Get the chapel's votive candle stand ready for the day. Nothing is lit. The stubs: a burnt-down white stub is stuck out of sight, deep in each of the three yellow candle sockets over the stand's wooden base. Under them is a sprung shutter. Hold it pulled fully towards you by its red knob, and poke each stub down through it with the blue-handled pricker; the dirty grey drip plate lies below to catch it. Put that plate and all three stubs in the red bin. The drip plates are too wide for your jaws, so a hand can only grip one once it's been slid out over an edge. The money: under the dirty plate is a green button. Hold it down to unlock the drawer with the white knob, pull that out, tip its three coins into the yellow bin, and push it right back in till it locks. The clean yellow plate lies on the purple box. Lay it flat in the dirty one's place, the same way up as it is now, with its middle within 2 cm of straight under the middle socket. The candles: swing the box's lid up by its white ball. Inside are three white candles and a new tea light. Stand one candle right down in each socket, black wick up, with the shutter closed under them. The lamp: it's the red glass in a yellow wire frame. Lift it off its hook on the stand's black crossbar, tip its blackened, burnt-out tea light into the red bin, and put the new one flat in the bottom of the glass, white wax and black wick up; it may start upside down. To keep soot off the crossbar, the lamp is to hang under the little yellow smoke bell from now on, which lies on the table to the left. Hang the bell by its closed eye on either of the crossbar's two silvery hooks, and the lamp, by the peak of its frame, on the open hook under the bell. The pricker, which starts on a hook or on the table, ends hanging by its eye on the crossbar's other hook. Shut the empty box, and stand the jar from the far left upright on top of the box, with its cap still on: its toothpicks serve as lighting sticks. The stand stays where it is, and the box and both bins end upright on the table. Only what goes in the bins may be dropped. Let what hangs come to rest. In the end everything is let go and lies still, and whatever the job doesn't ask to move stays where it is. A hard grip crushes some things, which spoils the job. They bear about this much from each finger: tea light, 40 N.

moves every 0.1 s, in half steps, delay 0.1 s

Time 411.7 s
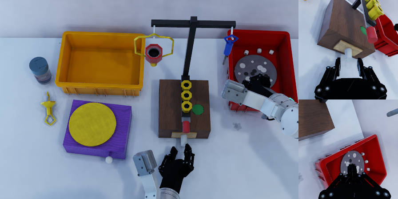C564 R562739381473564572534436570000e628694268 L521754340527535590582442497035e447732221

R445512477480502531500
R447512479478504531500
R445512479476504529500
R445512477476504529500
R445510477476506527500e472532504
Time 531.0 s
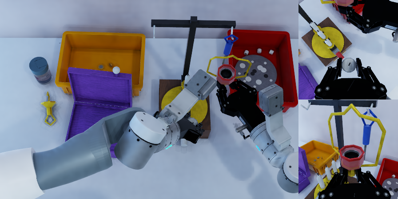C564 R544710368454511588588500547017e623718247 L526713340543578546573500431029e421658283

R546502503 L543508488
R541500522502504500490 L514508493
R548502541502506500490 L498506500
R563500554502508500490 L496506500
R538494532 L496506498
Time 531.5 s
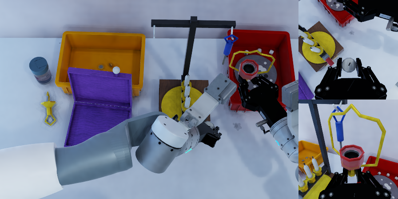C564 R557712373458511590590499543017e626715245 L533713339543578545572500431029e428658288

R534494538502506500490 L496506498
R537496552 L498504498
R544496563502506500490
R530496540e485504519
R526496538502504502490
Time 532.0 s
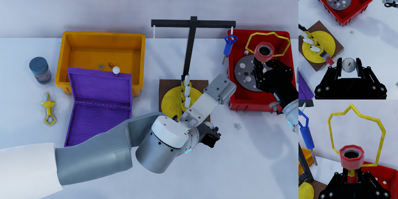C564 R567712385461510592592499539017e625714250 L533714339543578545572500431029e428658288

R537498552502504502490
R545496559502506500490
R530494540
R520496531502504500490
R520496531
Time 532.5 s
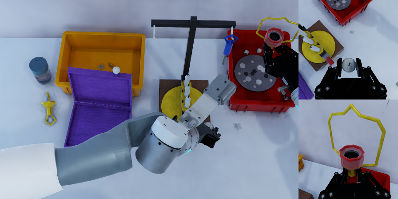C564 R575713396464510593593500536017e621714256 L533714338543578545572500431029e428658288

R520496529 Le502510502
R519496525502502500490 Le502510502
R513496521
R509496515
R509496513500502500490
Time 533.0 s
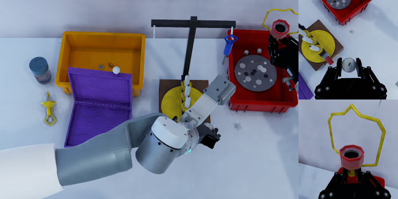C564 R579713402466509594594500534017e619713261 L533714338543579545572500431029e428659288

R509496513
R507496514
R509498515
R506496508
R502496502516498459490
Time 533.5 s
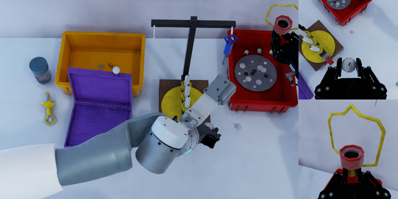C564 R581713405467510594594500534017e619711263 L533714338543578545572500431029e428659288

R500496500531494418490
R502496500533490406490
R504494502534490404490
R506494502534492404490
R504494502533492406490
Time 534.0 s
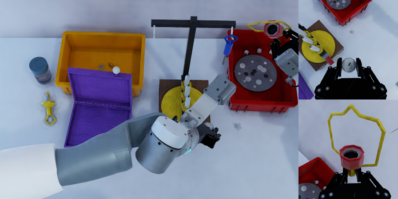C564 R581713405467509594562427529017e624704265 L533714338543578545572500431029e428659288

R502494500533490406490
R502494500533490406490
R504494502533490406490
R502494502534492404490
R502492502534492404490e510472507
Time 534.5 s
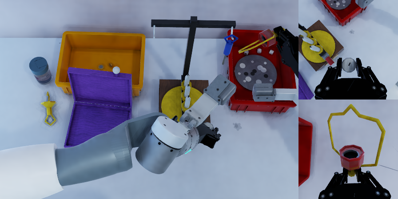C564 R581714405467510594477403502017e629694267 L533714338543578545572500431029e428659288

R500490500533490406490e508474504
R502492500533490408490
R502494500533490406490
R502494500519496447490
R502494500505500488490
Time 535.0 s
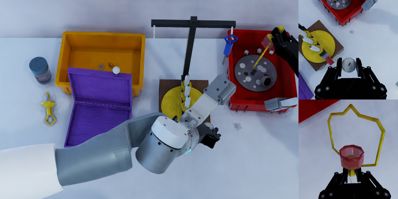C564 R581713405467510594414456475017e631687269 L533714338543578545572500431029e428659288

R502496500
R502496500
R502496500
R502496500
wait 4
R500500500488504539490
R500500500474506577490
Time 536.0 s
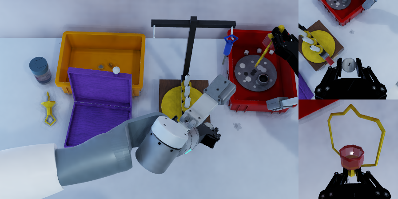C564 R581712405468509594415453475017e631687269 L533714338543578545572500431029e428659288

R500502500471506586490
R500502502471508586490
R500504500469508586490
R498504500469508586490
R500504500471508586490
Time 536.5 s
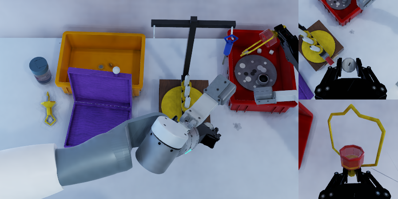C564 R581712405467509594475403501017e629694267 L533714338543578545572500431029e428659288

R498504500471508586490
R500506500469508586490
R500504500469508586490
R500502500471508586490e471548488
R500502500471510588490e467550488
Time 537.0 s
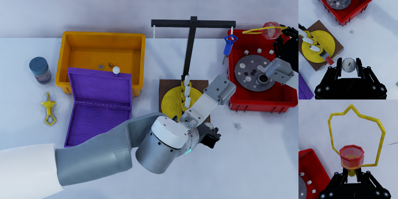C564 R581712405467509594553420527017e625703265 L533714338543578545572500431029e428659288

R500504498469510590490
R498504498469508588490
R504506470483504549490
R511512441497500512490
R518516433
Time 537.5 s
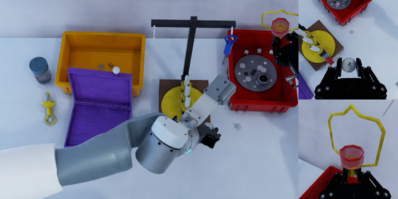C564 R581713401467509594590474534017e620712260 L533714338543578545572500431029e428659288

R512518431
R506518428500502502490
R504520430
R488522437498506506490
R471524440498510508490
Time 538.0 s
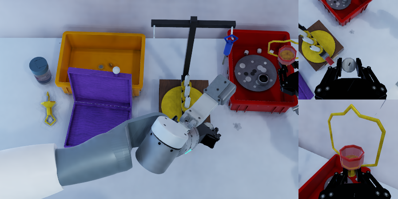C564 R583716384468508595591474533017e628714244 L533714338543578545572500431029e428659288

R459526444496508508490
R453526451495510510490e474534464
R444524459497514512490e462542472
R440526461495512512490
R438528460495510512490
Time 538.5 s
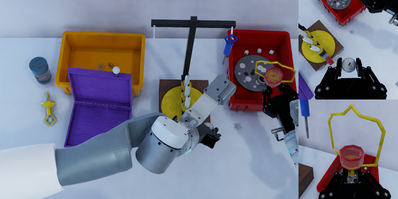C564 R573722372479509597596482522017e623721235 L533714338543578545572500431029e428659288

R440526461497512512490
R438528460495512512490
R438526460495512512490
R438526460495512512490
R438526462495512512490
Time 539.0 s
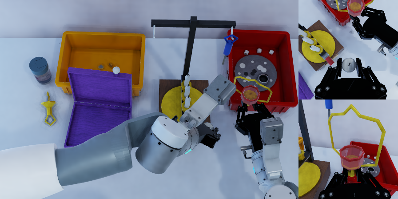C564 R560728363490510599599491511017e612729231 L533714338543578545572500431029e428659288

R438526462495512512490
R438526460495512512490
R440528461495512512490
R463520476496506508490 L515508525
R484510491 L525514546e535520522
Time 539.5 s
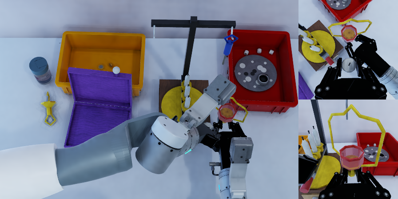C564 R546733354500513599600500500017e598735227 L533714339543578545572500431029e428660288

L526516538e533520520
L529514526
L529510522
L525508517
L518506509
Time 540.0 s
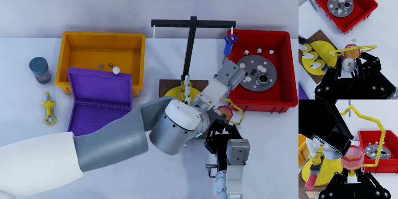C564 R545734353500513599600500500017e597735227 L539716348543578545572500431029e435662292

L516506507
L516506507
L516508507
L514506505
L514506505
